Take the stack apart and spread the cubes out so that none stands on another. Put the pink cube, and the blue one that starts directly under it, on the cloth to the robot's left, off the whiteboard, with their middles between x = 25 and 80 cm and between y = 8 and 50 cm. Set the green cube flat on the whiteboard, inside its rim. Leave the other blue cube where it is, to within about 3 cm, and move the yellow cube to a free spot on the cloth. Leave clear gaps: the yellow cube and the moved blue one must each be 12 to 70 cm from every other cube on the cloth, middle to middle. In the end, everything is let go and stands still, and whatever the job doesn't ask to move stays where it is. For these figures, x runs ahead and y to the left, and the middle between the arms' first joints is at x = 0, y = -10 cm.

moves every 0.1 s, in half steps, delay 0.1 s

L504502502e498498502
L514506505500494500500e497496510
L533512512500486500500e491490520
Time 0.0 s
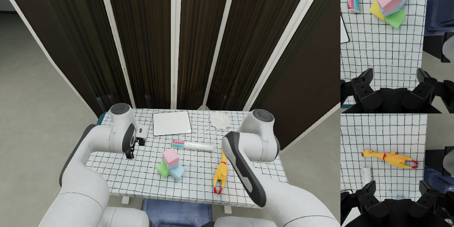C551 R584695339499600501489501401085e573613220 L457698348498600500492500400085e449612230

L555522519500478500500e486484535
L579534526500470500500e483478553
L598546529498466500500e484472571
L612556528496460498500e488468583
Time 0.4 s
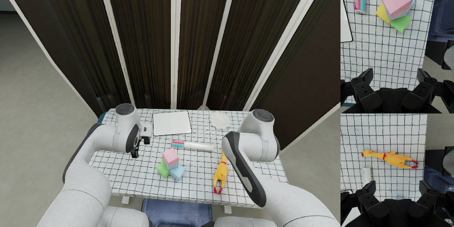C551 R584695339499600501489501401085e573613220 L463699350498600502502502400085e448611233

L621562524496458498500e495468592
L627564519496454498500e501470596
L631564513496454496500e507472598
L630562505494454496500e513476595
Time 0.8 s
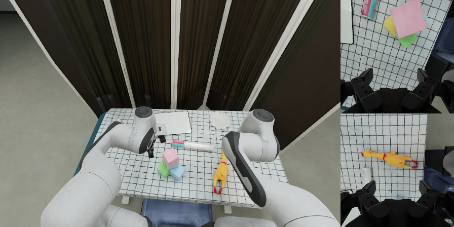C551 R584695339499600501489501401085e573613220 L479707353498600503522503402085e446608242

L624558498494456496500e519480589
L614554494494460496500e522484581
L600548491496466496500e524488571
L582542492496472496500e523492557
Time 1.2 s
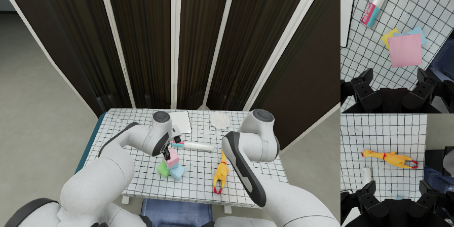C551 R584695339499600501489501401085e573613220 L496714352499600502541502409085e447605252

L558530493496478496500e520494543
L536520496496486498500e516496529
L520512501496490498500
L514508501496492498500
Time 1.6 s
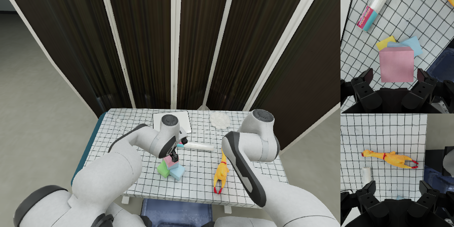C551 R584695339499600501489501401085e573613220 L503718351499600501549502413085e448604257

L514506501498494498500
L512508499496494498500
L512508499496496498500
L512508499496496498500
L512508499496496498500
L512508499496496498500
L512508499496496498500
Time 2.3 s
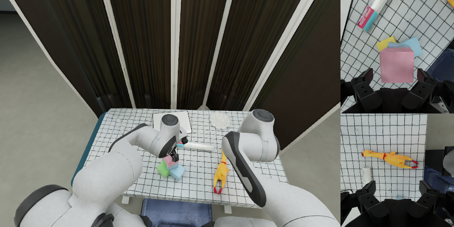C551 R584695339499600501489501401085e573613220 L503718351499600501549501413085e449604258

L512508499
L510506499
L506504500
L504502500
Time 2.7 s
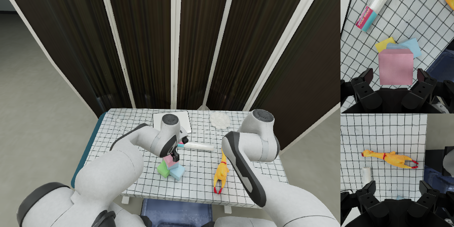C551 R584695339499600501489501401085e573613220 L504719351500600500550500414085e449604259

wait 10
L498500498
L496502496
L496504498
L496508496
L496512498
L496516498
L496520498
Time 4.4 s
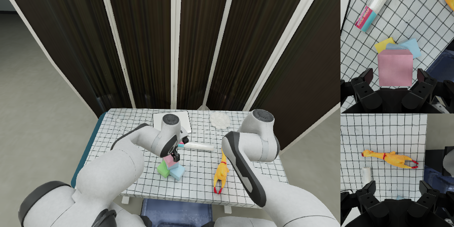C551 R584695339499600501489501401085e573613220 L505719351500600499551500414085e450604260

L496524498
L496532496
L494536496
L494534494
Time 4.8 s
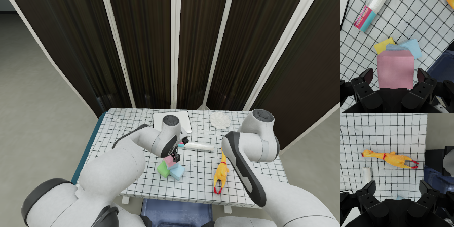C551 R584695339499600501489501401085e573613220 L505722352500600499551499414085e450604261

L494532494
L496528496
L496526496
L496526496
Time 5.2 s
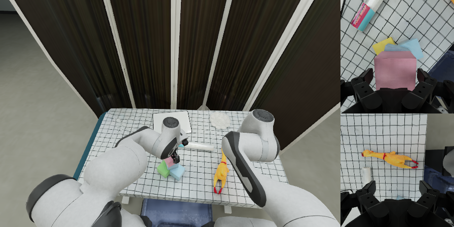C551 R584695339499600501489501401085e573613220 L505726351500600499551499414085e452604263

L496520496
L496516494
L496512496
L496508496502500500460
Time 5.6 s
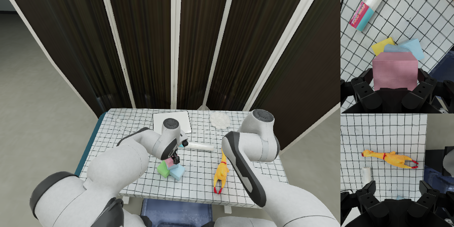C551 R584695339499600501489501401085e573613220 L505728351500600499551499414085e452604265

L494508496502500500460
L494508494502500500460
L494508494502500500462
L494508494502500500466
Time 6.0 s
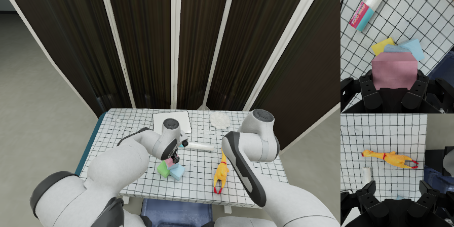C551 R584695339499600501489501401085e573613220 L505728351500600499551499414067e453604265

L494506494502500500466
L494506494502500500466
L494506494
L494504496
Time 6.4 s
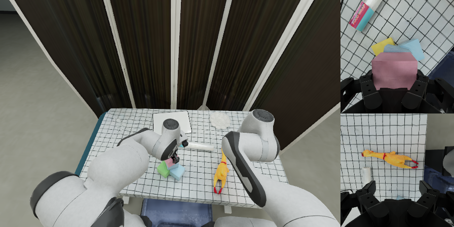C551 R584695339499600501489501401085e573613220 L505728351500600499551499414066e453604265

L494504496
L494504496
L494504494
L494504494
L494504494
L494504496
L494504494
L496478498
L500452500
L485426519
L470402536
L438416573
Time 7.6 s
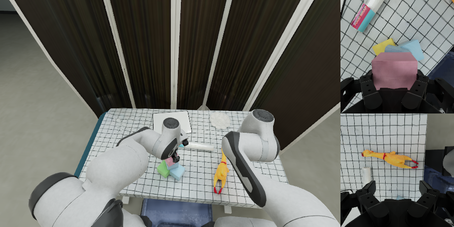C551 R584695339499600501489501401085e573613220 L505725352500600500551499414066e452604264

L407442603
L384484622
L375518631498504506490
L381546634496506508490
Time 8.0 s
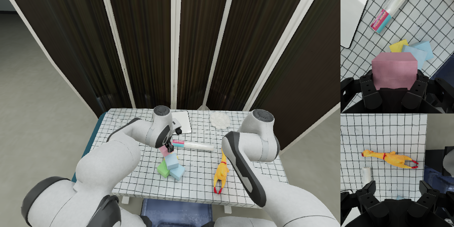C551 R584695339499600501489501401085e573613220 L495717365503600501554499416066e451604266

L389562642498508508490
L395570644498508508490
L397574646498508508490
L397572644498508508490
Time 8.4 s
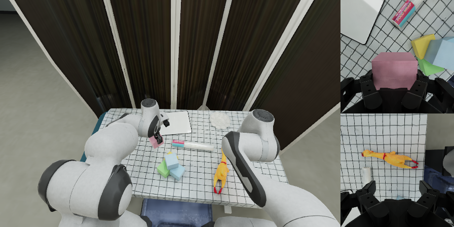C551 R584695339499600501489501401085e573613220 L480725382503600501554499416066e454605280

L397572642498508506490
L401572639498508504490
L403574639498506502490
L407578635
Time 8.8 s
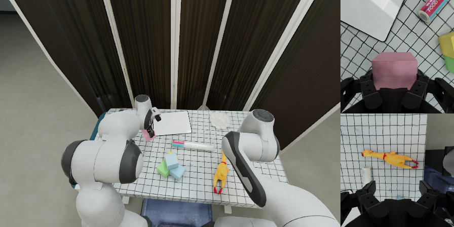C551 R584695339499600501489501401085e573613220 L466737400500600500553500415066e457611299

L409580633
L420578616
L431574604
L450564581500506498490
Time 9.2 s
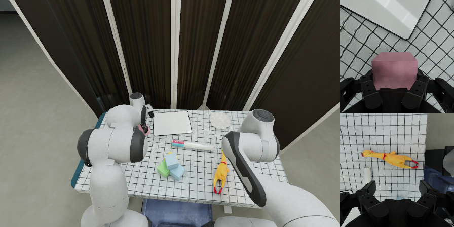C551 R584695339499600501489501401085e573613220 L454749415499600499553500415066e458621316

L463556562502506498490
L478544543502506498490
L486534531502506498490
L491522522502506498490
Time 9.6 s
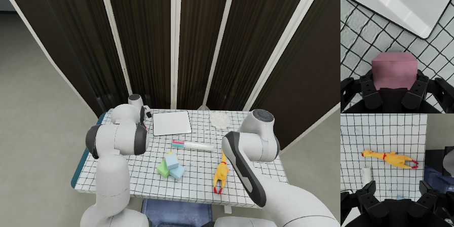C551 R584695339499600501489501401085e573613220 L449758421499600499554500416066e457629325

L491516520502506498490
L491510518502506498490
L489506519502506498490
L489502517502506498490
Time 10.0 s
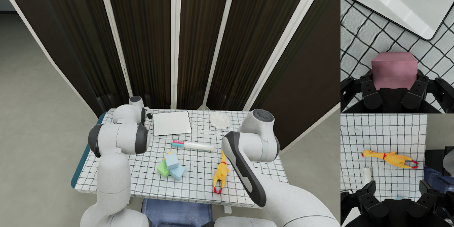C551 R584695339499600501489501401085e573613220 L450763422499600499553500415066e458632327

L489502517502506498490
L489502517502506498490
L489502517502506498490
L489502517502506498490
L489502515
L491502511
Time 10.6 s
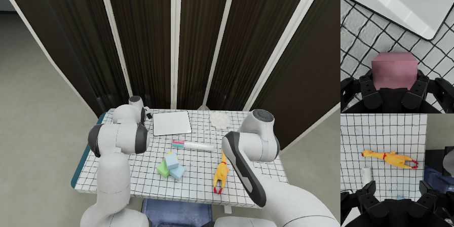C551 R584695339499600501489501401085e573613220 L449763423499600500552500415067e457632327

L494502506
hold
hold
hold
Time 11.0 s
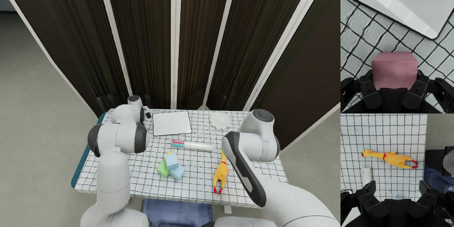C551 R584695339499600501489501401085e573613220 L448763425500600501551501414067e456633328

hold
L502500498498500500519
L502498496498500500519
L502498496498500500519
L502496496498500500515
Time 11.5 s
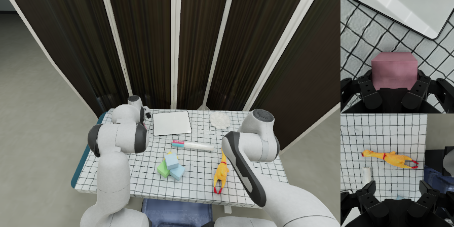C551 R584695339499600501489501401085e573613220 L448763425500600500551500414076e456633328

L502472498
L502450500
L506412496
L507380486
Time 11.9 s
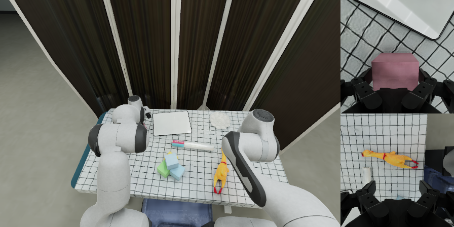C551 R584695339499600501489501401085e573613220 L448763426500600501551501414085e456633328

L527358451498504500500
L548350419498508500500
L570366382498512502500
L584388351496516504500
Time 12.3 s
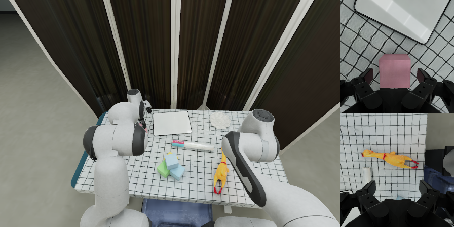C551 R584695339499600501489501401085e573613220 L452748425502600502550500413085e456626321

L589410333496516506500
L589426327496514506500
L587436327496512508500
L583442329498510508500
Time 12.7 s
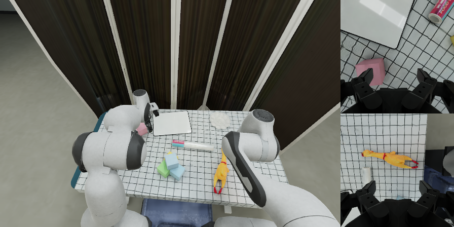C551 R584695339499600501489501401085e573613220 L467737408503600500541499409085e458615306

L583446331500510508500
L581448334502510508500
L580450336502512508500
L578452338502512508500
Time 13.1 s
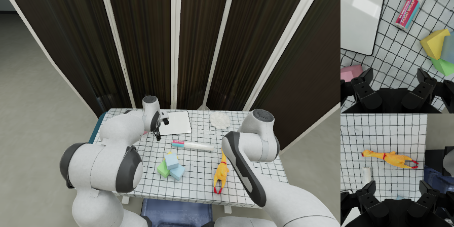C551 R584695339499600501489501401085e573613220 L483731389503600498535498406085e458608291

L576456338504512508500
L572462338502510508500
L564474346502506508500
L557486355502502508500
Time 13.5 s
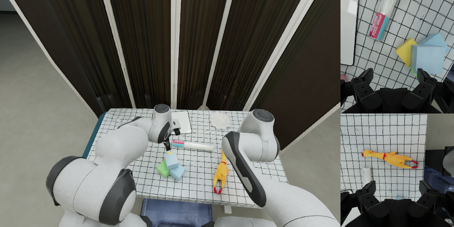C551 R584695339499600501489501401085e573613220 L499727370503600499527498404085e456605277

L534510384502498506500
L517532411502496506500
L499544442502496504500
L488548463504494504500
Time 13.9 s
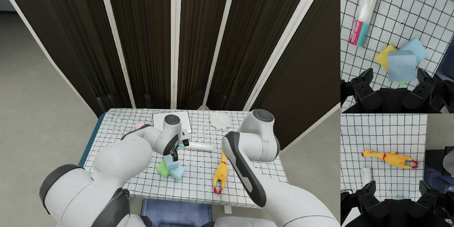C551 R584695339499600501489501401085e573613220 L507729356501600499525498403085e455604270

L487544475502494502500
L489540481502494502500
L491528484
L491518484
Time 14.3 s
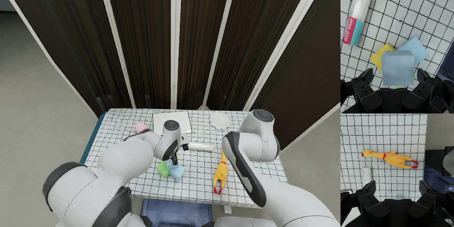C551 R584695339499600501489501401085e573613220 L507734354501600499525499403085e456604271

L491510484
L491504484
L491502484
L491502484
L491502484
L491502484
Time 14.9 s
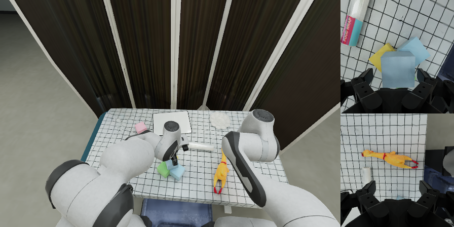C551 R584695339499600501489501401085e573613220 L507736354501600499526499403085e457604273

L491502484
L493500486
L494496492
L494492496
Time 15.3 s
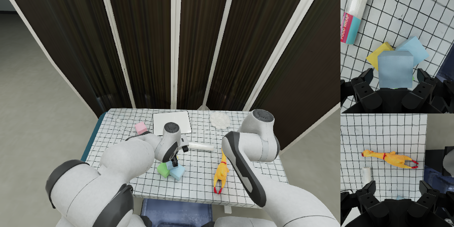C551 R584695339499600501489501401085e573613220 L507737352501600499528498404085e457604273

L494492498
L494492498
L494492498
L494492498
L494492496
L494492496
L494492496
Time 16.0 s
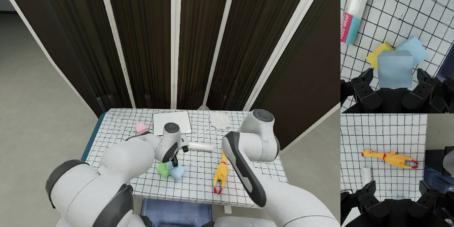C551 R584695339499600501489501401085e573613220 L507737352501600499528499404085e457604273

L492492498
L492492498
L494492498
L496494496
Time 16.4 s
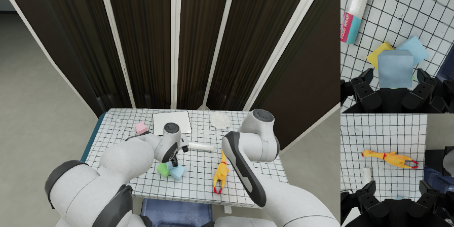C551 R584695339499600501489501401085e573613220 L506737352501600499528499404085e457604272

L496496496
L496496496
L496498498
L496498498
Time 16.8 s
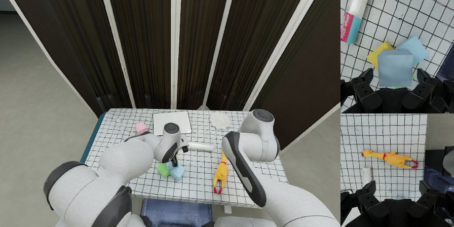C551 R584695339499600501489501401085e573613220 L506737352501600500528500404085e456604272

L496498498
L496500500
L496500500
L496502500
L496506500
L498508500
L498512500
L498516502
L498522502
L500530502
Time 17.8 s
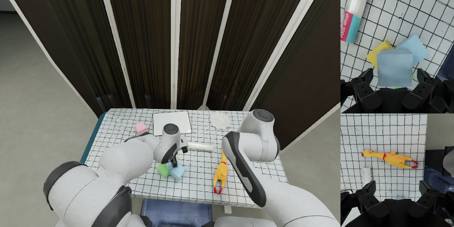C551 R584695339499600501489501401085e573613220 L506737352501600500528500404085e456604272

L500538504
L502540506
L502540506
L504540506
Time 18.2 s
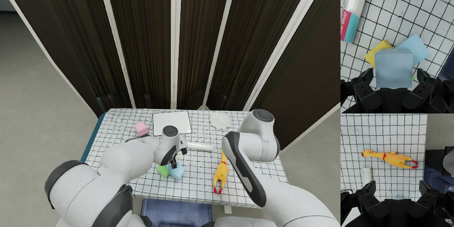C551 R584695339499600501489501401085e573613220 L505740351501600501528501404085e457604273

L504538508
L504538506
L504534506
L504528506
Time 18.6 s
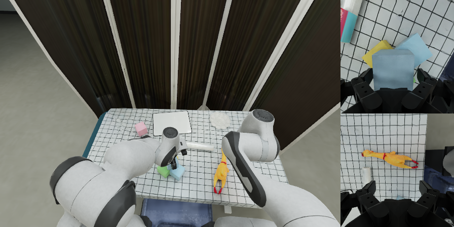C551 R584695339499600501489501401085e573613220 L505743351501600501528501404085e458605275

L504524506
L504520508498500502460
L504518508498500502460
L504518508498500502460
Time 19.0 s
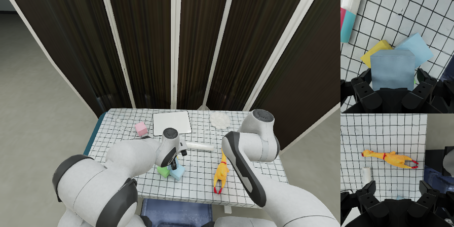C551 R584695339499600501489501401085e573613220 L505744351501600501528500404078e459605276

L504518508498500502462
L504518508498500502466
L504518508498500502466
L504518508498500502466
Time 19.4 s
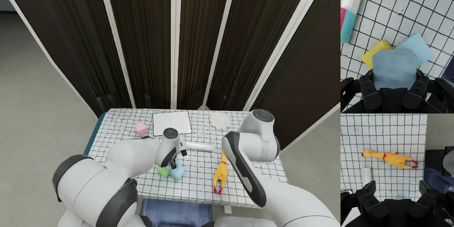C551 R584695339499600501489501401085e573613220 L505744351500600501528501404066e459605276

L504518506
L504518506
L504518506
L504518506
L504518506
L504516506
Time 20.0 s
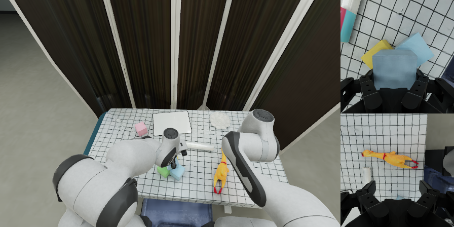C551 R584695339499600501489501401085e573613220 L505745351500600501528501404066e459605276

L504514506
L504514506
L502480502
L500446496
L474422499
L448398503
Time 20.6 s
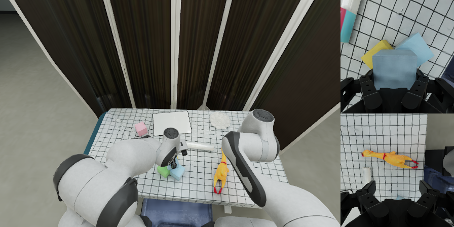C551 R584695339499600501489501401085e573613220 L505744351500600500528500404066e458605276

L400408507
L360428511
L332462511
L322490505
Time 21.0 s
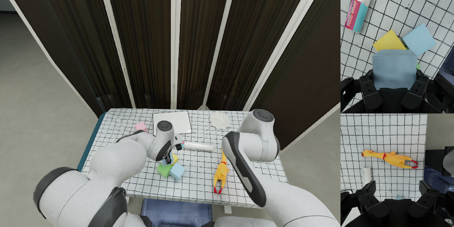C551 R584695339499600501489501401085e573613220 L494734355499600500529501404066e453604269

L326512501
L336520502
L344530508502506496490
L348536510502506496490
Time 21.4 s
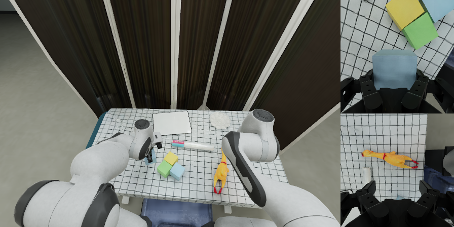C551 R584695339499600501489501401085e573613220 L468737357499600499530500405066e448604266

L357552513
L365568515
L391578514
L415584512
